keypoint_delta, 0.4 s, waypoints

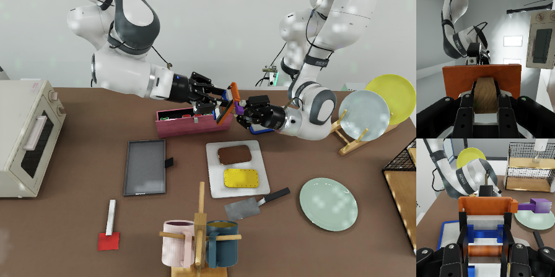R 56 588 576, 92 36 12, 12 1 -99, 42. L 91 631 582, -92 -38 -7, -38 92 -6, 25. Camera 894, 2 81 59, 100 -3 0

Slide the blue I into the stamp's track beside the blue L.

R486529501503504460493503539 L502501500509477501491523498
